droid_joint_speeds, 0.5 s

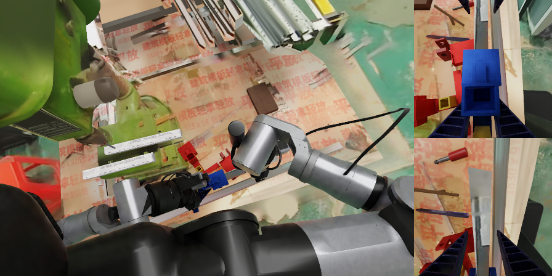R joints 14 -74 8 -136 -56 80 39, 168 -351 98, 0 -10 -100, -100 -6 1, 49. L joints -36 16 -72 -111 -154 -60 -93, 161 -186 81, 4 -67 -74, -100 -6 0, 33. Camera 74 -247 843, 31 1 -95, -31 -94 -11

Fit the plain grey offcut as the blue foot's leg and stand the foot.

[0.00, -0.01, -0.01, -0.01, -0.01, 0.01, 0.01, 0.52, 0.05, 0.39, 0.04, -0.36, 0.13, 0.00, 0.05, 1.00]
